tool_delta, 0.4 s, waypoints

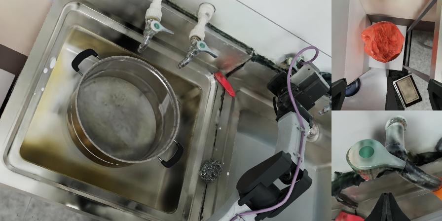R 865 877 518, 42 55 72, 86 1 -51, 0. L -104 746 369, 8 89 45, 99 -1 -16, 90. Camera 1207, 45 83 33, 88 -47 0

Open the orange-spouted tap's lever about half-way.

R515497479500504500501 L500500500
